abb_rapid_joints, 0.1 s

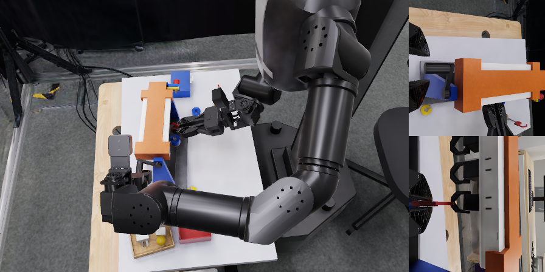R joints 13 -2 52 -89 -5 -3 -57, 342 38 156, 92 -10 -37, -10 -99 0, 7. L joints -46 62 -51 -86 20 5 -76, 450 253 288, -6 -64 -77, -99 10 0, 31. Camera 312 724 1192, -5 -53 -85, -99 10 0
T_ROB_R: MoveAbsJ [13.4,-1.7,52.4,-88.9,-4.6,-3.0,-56.7], vmax, fine, tool0;
T_ROB_R: g_MoveTo 7.0;
T_ROB_L: MoveAbsJ [-46.0,62.5,-51.1,-86.3,20.4,5.5,-76.2], vmax, fine, tool0;
T_ROB_L: g_MoveTo 31.2;

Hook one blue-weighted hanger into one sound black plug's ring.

T_ROB_R: MoveAbsJ [12.7,-1.5,52.1,-88.4,-4.8,-2.7,-56.3], vmax, fine, tool0;
T_ROB_R: g_MoveTo 0.0;
T_ROB_L: g_MoveTo 32.1;
